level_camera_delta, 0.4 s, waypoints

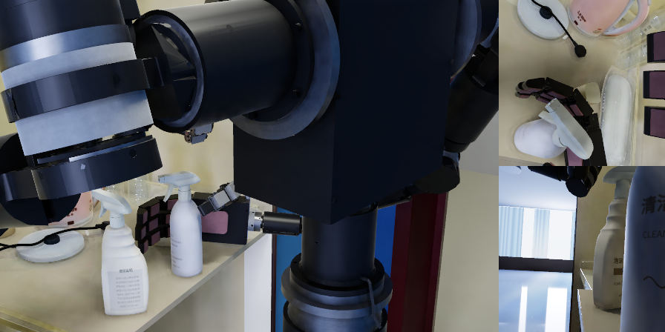R -128 615 1356, -53 -78 -33, -74 62 -27, 101, tips -31 88 163, 27 193 214, 22 220 190, 22 238 158. L -136 428 1371, 73 53 44, 56 -9 -82, 61, tips -22 -98 159, -22 -160 172, -27 -182 148, -27 -200 119. Base. Camera 757, 0 34 94, 100 0 0

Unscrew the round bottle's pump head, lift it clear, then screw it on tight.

R510482512500499500499t500500499i500500500m500500500 L499484490500500500499t500500500i499501499m500500500r501499501 B500500499
